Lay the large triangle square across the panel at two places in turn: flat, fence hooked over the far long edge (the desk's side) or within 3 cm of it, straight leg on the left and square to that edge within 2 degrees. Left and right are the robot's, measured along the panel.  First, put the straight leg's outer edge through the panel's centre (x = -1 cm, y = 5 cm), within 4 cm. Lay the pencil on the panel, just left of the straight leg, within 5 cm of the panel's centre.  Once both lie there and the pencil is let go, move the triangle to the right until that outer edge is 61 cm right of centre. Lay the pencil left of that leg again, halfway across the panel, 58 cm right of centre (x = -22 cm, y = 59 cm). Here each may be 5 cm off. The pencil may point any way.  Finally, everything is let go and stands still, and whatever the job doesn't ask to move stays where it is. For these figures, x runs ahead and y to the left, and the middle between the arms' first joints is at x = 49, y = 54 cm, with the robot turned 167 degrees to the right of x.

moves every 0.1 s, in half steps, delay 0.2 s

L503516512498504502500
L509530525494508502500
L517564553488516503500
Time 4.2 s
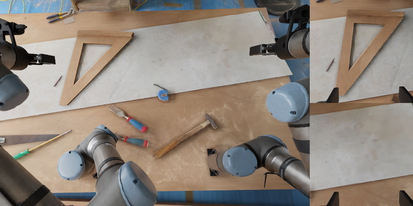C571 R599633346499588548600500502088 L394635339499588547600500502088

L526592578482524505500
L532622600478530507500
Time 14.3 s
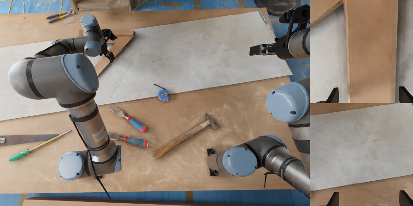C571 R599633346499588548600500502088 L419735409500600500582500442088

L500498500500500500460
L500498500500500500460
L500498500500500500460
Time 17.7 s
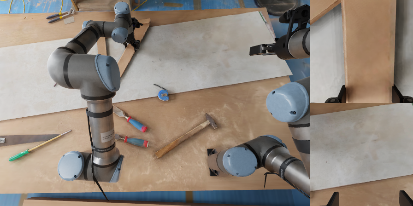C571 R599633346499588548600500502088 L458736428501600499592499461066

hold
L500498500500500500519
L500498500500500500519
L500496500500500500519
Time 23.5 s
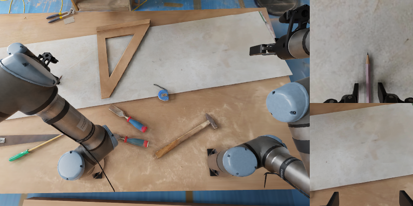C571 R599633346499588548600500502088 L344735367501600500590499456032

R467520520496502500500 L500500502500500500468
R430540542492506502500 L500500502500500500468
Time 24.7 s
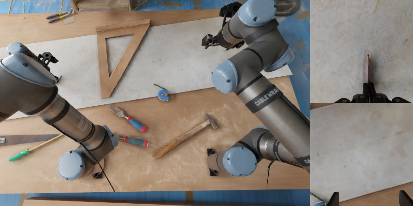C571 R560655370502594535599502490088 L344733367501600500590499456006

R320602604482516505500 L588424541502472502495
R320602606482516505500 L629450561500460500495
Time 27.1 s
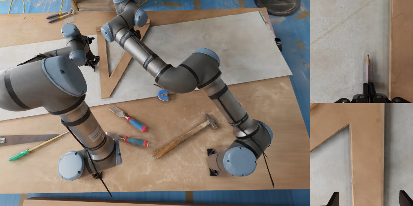C571 R458720431501600500592499461088 L399734393500600500599500516006

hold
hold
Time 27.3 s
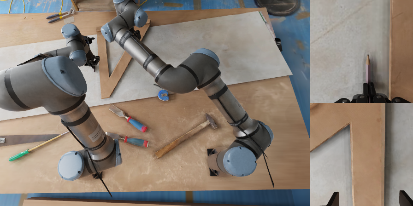C571 R458720431501600500592499461088 L399734393500600500599500516006

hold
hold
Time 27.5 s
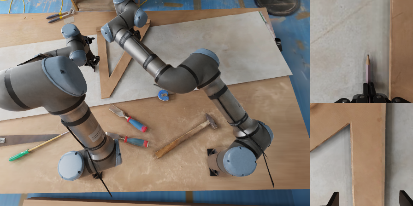C571 R458720431501600500592499461088 L399734393500600500599500516006

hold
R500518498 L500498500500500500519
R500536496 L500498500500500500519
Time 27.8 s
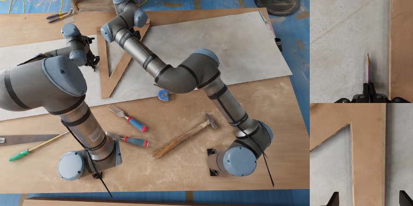C571 R458720431501600500592499461088 L399734393500600500599500516006

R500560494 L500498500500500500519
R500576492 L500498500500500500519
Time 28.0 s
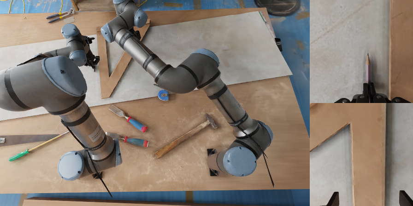C571 R458722431501600499592499461088 L399735393500600500599500516006

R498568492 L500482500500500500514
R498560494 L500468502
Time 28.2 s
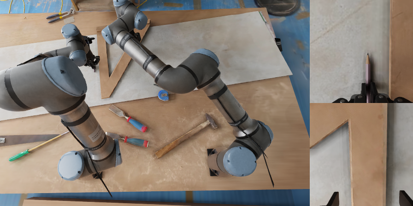C571 R458726430501600499592499461088 L399735393500600500599500516024

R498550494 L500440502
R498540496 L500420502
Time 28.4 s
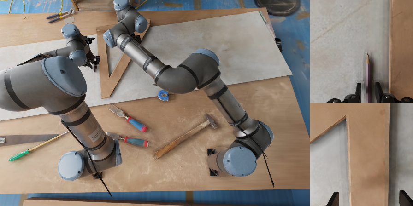C571 R458731430501600499592499461088 L399734393500600500599500516025

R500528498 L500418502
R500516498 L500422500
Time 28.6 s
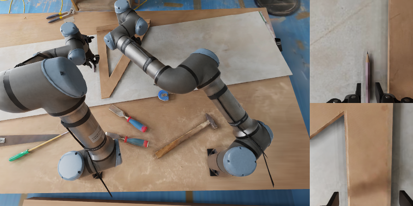C571 R458734429501600499592499461088 L399730393500600500599500516025

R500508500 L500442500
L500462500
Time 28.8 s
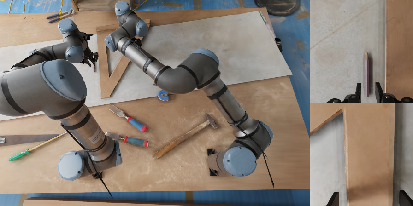C571 R458736429501600500592499461088 L399725393500600500599500516025

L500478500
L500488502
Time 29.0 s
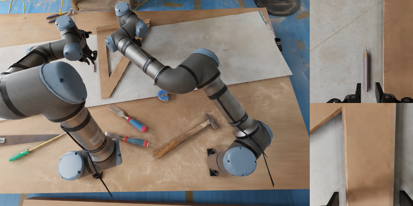C571 R458736429501600500592499461088 L399722393500600500599500516025

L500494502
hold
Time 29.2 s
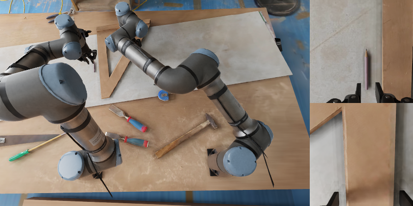C571 R458736429501600500592499461088 L399721393500600500599500516025

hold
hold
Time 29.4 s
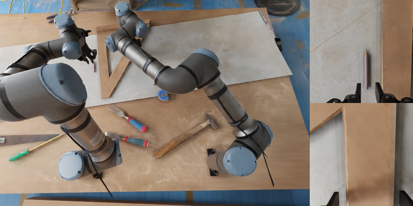C571 R458736429501600500592499461088 L399720393500600500599500516025

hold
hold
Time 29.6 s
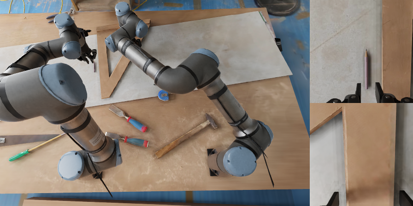C571 R458736429501600500592499461088 L399720393500600500599500516025

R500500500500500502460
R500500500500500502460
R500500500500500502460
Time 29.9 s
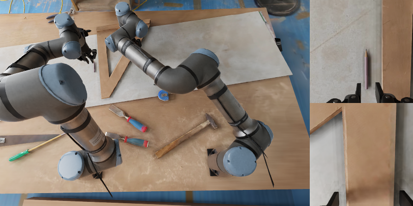C571 R458736429501600500592499461088 L399720394500600500599500516025

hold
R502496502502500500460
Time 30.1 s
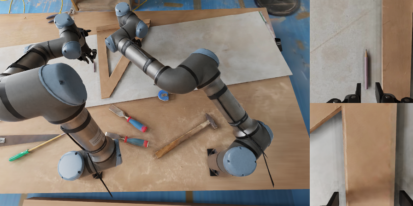C571 R458737429500600499592499461079 L399720394500600500599500516025

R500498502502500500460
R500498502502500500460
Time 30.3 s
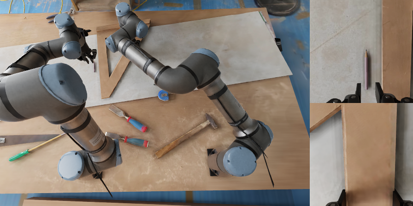C571 R458737429500600499592500461067 L399720394500600500599500516025

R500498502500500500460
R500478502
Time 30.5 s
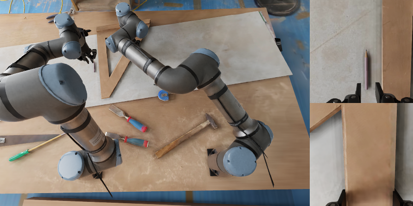C571 R458737429500600500592500461067 L399720394500600500599500516025

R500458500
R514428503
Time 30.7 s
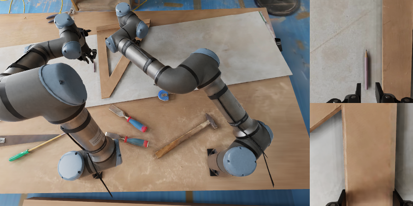C571 R458736429500600500592500461067 L399720394500600500599500516025

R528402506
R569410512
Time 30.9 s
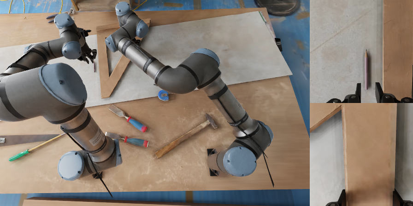C571 R458734429500600500592499461067 L399720394500600500599500516025

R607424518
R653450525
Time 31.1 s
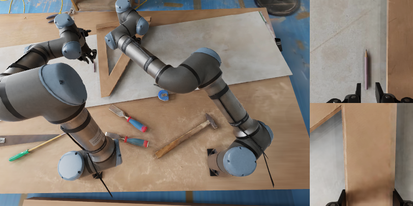C571 R460728430500600500592500461067 L399720394500600500599500516025

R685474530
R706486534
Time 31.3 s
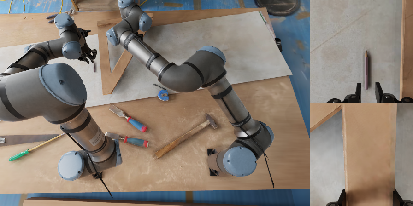C571 R467724431500600500592500461067 L399720394500600500599500516025

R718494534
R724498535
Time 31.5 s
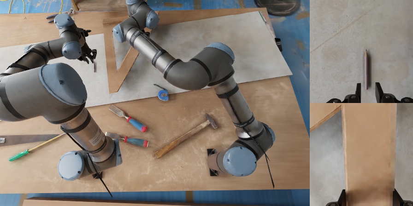C571 R479722433500600500592500461067 L399720394500600500599500516025

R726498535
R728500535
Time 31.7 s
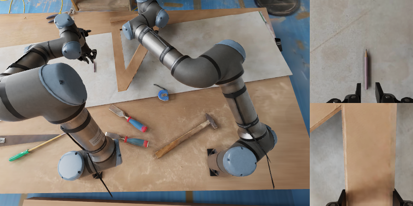C571 R492722435500600500592500461067 L399720393500600500599500516025

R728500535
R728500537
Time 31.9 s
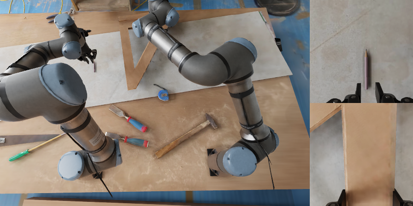C571 R506722438500600500592500461067 L399720393500600500599500516025

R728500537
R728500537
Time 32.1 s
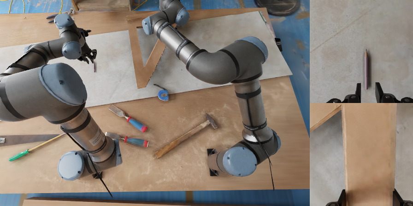C571 R520722440500600500592500461067 L399720393500600500599500516025

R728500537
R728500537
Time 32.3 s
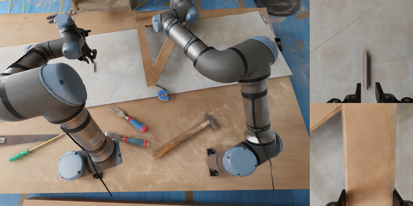C571 R534722442500600500592500461067 L399720393500600500599500516025

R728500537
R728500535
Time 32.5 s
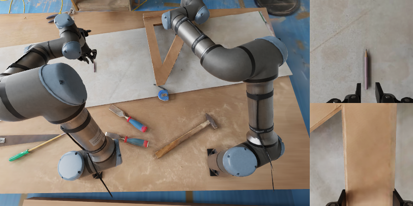C571 R548722445500600500592500461067 L399720393500600500599500516025

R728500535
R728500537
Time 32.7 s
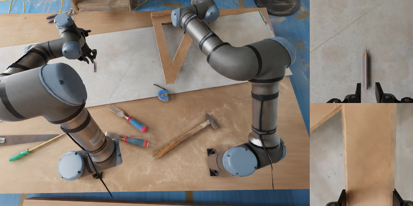C571 R561722447500600500592500461067 L399720393500600500599500516025

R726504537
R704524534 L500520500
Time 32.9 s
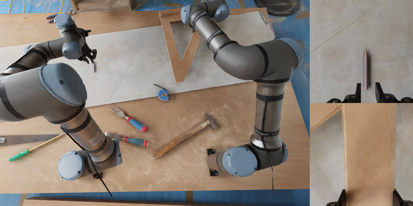C571 R575721449500600500592500461067 L399720393500600500599500516025

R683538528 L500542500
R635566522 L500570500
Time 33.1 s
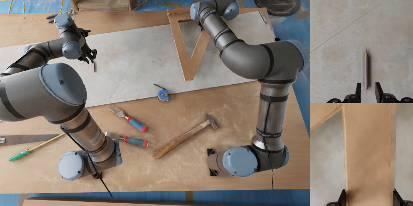C571 R589721452500600500592500461067 L399720393500600500599500516025

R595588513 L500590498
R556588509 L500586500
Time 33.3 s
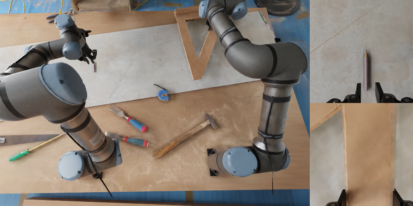C571 R599723453500600500592500461067 L399723394500600500599500516025

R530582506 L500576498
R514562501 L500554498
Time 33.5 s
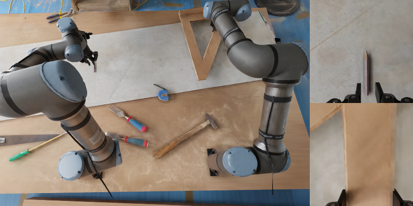C571 R605728454500600500592500461067 L399728394500600500599500516025

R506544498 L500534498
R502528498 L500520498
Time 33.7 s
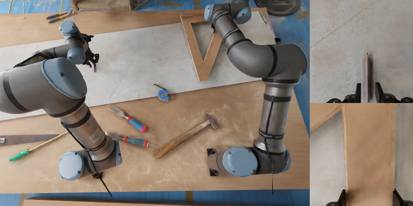C571 R606732455500600500592500461067 L399732394500600500599500516025

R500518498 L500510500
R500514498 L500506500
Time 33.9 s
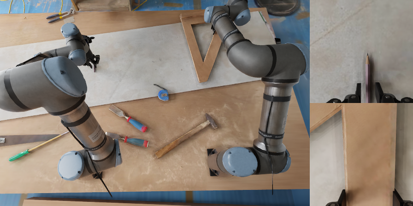C571 R606734455500600500592500461067 L399734394500600500599500516025

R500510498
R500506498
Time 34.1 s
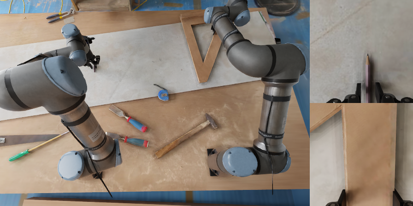C571 R606735455500600500592500461067 L399735394500600500599500516025

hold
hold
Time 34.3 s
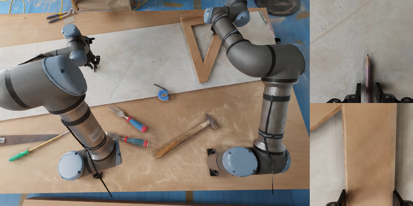C571 R607735454500600500592500461067 L399735394500600500599500516025

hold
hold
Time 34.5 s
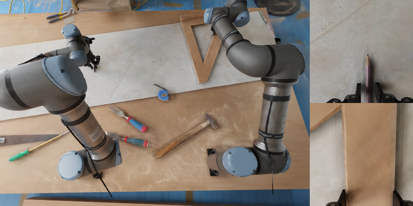C571 R607736454500600499592500461067 L399735394500600500599500516025

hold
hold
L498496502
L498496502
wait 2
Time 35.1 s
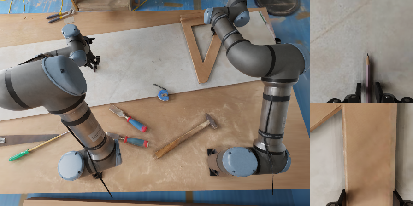C571 R606736454500600499592500461067 L399735393500600500599500516025

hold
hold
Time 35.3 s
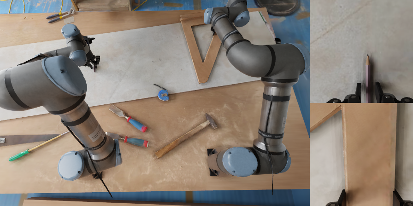C571 R606736454500600499592500461067 L399735394500600500599500516025

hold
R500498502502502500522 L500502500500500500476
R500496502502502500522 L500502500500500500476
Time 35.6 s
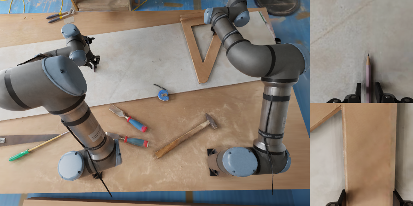C571 R606736454500600499592500461067 L399735394500600500599500516025

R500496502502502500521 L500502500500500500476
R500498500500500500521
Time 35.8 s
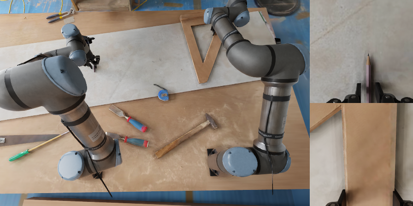C571 R606735454500600500592500461067 L399735394500600500599500516025

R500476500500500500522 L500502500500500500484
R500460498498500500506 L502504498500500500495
